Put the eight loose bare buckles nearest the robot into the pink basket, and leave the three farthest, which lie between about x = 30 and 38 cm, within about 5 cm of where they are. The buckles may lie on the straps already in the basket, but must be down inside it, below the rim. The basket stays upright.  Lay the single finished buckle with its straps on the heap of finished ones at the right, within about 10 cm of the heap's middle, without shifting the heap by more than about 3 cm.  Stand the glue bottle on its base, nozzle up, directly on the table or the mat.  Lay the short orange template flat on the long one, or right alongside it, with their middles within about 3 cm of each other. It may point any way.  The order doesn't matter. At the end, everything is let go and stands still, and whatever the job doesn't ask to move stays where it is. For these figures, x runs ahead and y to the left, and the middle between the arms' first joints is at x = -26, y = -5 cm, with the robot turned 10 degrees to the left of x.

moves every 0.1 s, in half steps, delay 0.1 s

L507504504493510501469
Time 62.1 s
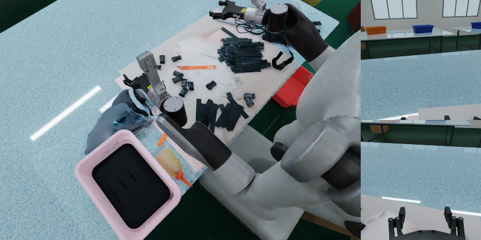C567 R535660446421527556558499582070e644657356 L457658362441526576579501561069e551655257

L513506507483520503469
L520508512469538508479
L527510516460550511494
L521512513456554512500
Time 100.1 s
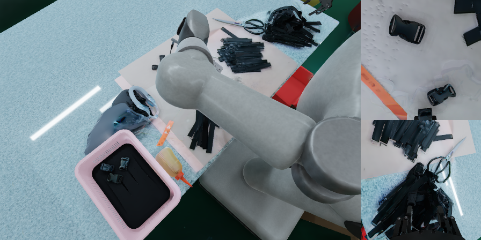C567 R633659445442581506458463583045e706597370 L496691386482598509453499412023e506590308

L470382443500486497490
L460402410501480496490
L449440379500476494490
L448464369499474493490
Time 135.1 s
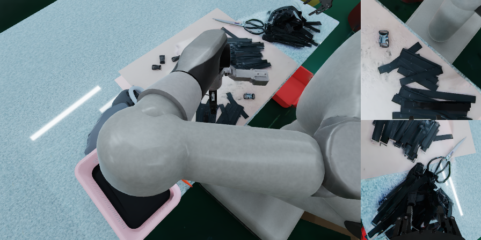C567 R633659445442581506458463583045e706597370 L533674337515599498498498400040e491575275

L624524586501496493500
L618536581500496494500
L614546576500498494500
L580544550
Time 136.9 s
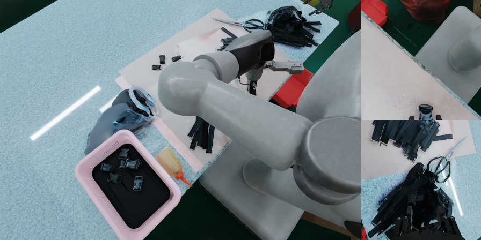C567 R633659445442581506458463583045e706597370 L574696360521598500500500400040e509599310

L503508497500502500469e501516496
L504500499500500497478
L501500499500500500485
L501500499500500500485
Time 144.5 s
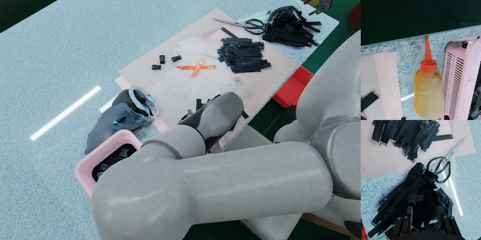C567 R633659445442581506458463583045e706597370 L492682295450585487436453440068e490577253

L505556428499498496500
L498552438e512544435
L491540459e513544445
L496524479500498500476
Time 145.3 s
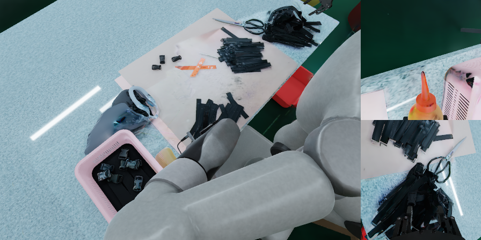C567 R633659445442581506458463583045e706597370 L492693282451586486435453440061e492584242

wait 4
L501494518
L502486537
L499472571
L499462591e485478582
L502456602514484486490
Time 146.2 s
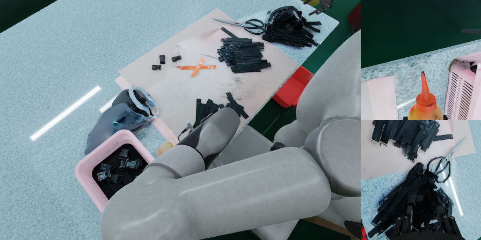C567 R633659445442581506458463583045e706597370 L493690290452586484435453440061e490584248

L503452600524466473490
L498454583531454466490
L499462568534450464490
L501466555533446462490
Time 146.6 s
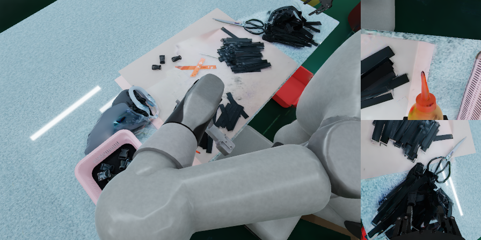C567 R633659445442581506458463583045e706597370 L496683307476597490446478419061e490579250

L501466555533448462490
L501468555534448461490e513496456
L499470554533448459490e512500461
L498474555532448461490
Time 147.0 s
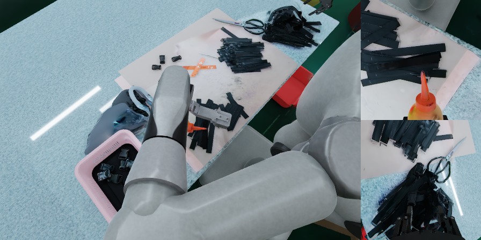C567 R633659445442581506458463583045e706597370 L499677318507599510479511403061e493579240

L501478558532448461490
L505484557530448459490
L504486558530448459490
L505492559530448459490
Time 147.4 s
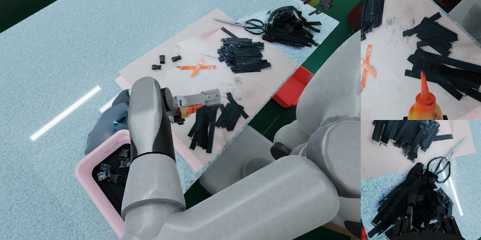C567 R633659445442581506458463583045e706597370 L501673331527588539523533409061e495582235

L505496559532448458490
L506502561530448456490
L508506559529450458490
L511510562530452459490
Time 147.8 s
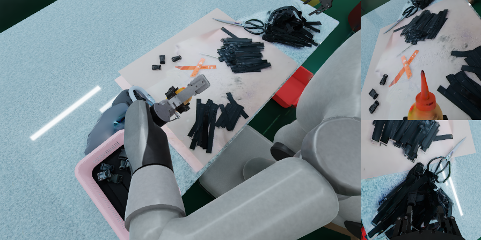C567 R633659445442581506458463583045e706597370 L501671345530566569566538435061e495587233

L513510562530452456490e498552516
L515512564530452456490e500560523
L515514564530450456490
L519522562529454458490
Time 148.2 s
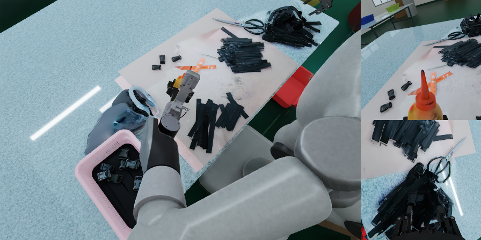C567 R633659445442581506458463583045e706597370 L501672358516540590593525473061e495597237

L519528565530456459490
L516538543519474473490
L518544519506492489490
L501524507
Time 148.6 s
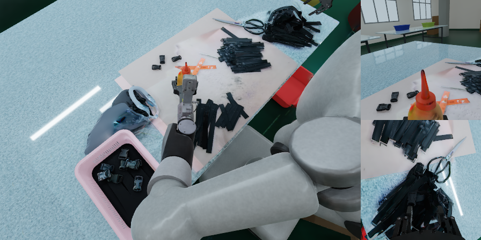C567 R633659445442581506458463583045e706597370 L504679368499523597600505500061e496609246

L503504506
L500494506
L499494504
L499494504
L501494504
L501494504
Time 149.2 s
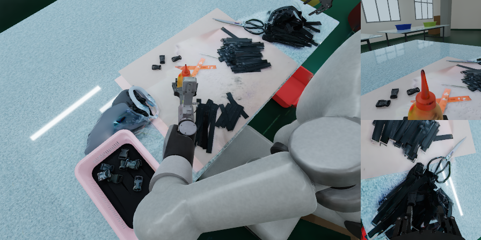C567 R633659445442581506458463583045e706597370 L504681368498523597600505501061e496611248

L500496503
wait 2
L500502500
L500506500
L500514500
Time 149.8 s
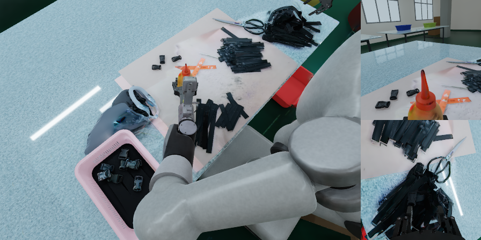C567 R633659445442581506458463583045e706597370 L504681369498522597600504501061e496612248

L501518499
L503518497
L503518497
L503518497
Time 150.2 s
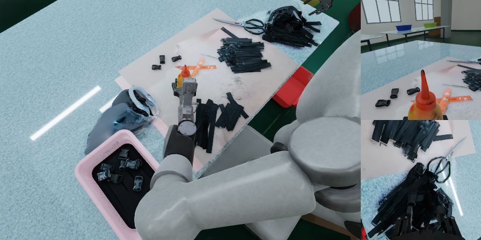C567 R633659445442581506458463583045e706597370 L504683369498522598600504501061e497613249

L503518497
L504520496
L500500500500500500490
L500500500
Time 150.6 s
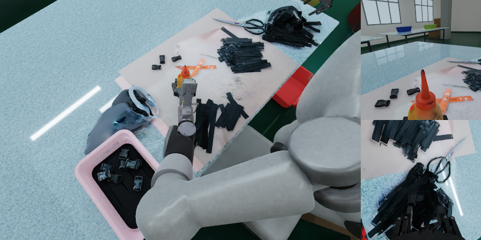C567 R633659445442581506458463583045e706597370 L503684370498521598600504501061e497614250

hold
hold
hold
L499502499500500500514
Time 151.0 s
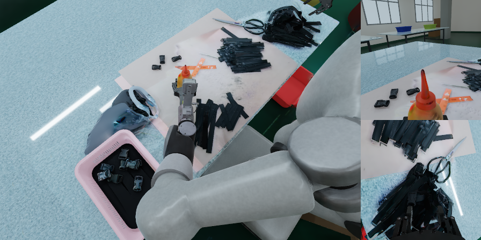C567 R633659445442581506458463583045e706597370 L504683370498521598600504501061e497614250

L499502499500500500508
L499502499500500500507
hold
hold
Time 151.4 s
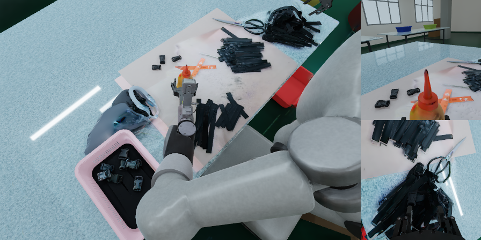C567 R633659445442581506458463583045e706597370 L503683370498521598600504501068e497614250

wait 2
L502498482
L500496466
L502494445
L502490434
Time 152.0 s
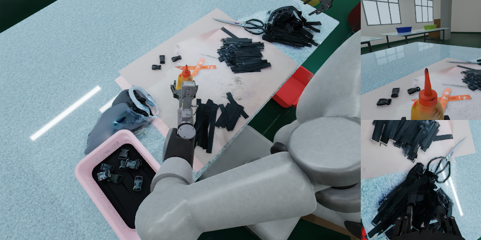C567 R633659445442581506458463583045e706597370 L503682366498520598600504501068e497612247

L501466432
L501442435
L498440458
L496452476
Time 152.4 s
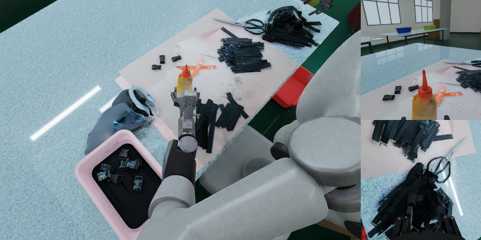C567 R633659445442581506458463583045e706597370 L504674353498521598600504501068e498605236

L500474492
L500490497
hold
hold
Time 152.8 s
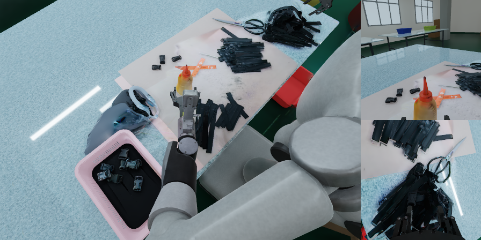C567 R633659445442581506458463583045e706597370 L504670351498521598600504501068e499601231

hold
hold
hold
hold
